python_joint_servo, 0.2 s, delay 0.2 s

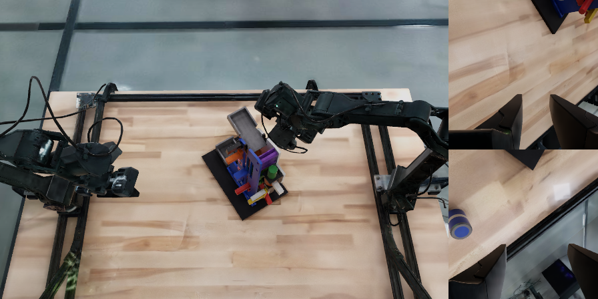R joints -25 93 63 -29 18 -93, 220 -127 140, 49 31 -81, 33 80 50, 49. L joints -8 48 51 -57 1 -84, -35 237 221, -9 -59 -80, -21 -78 59, 21. Camera -310 11 1041, 43 1 -90, 0 -100 -1
right.servo_j([-0.437, 1.627, 1.100, -0.511, 0.321, -1.625])
right.gripper.move(0.049)
left.servo_j([-0.144, 0.835, 0.893, -1.003, 0.010, -1.473])
left.gripper.move(0.021)

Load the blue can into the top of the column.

right.servo_j([-0.363, 1.671, 0.958, -0.459, 0.469, -1.791])
right.gripper.move(0.050)
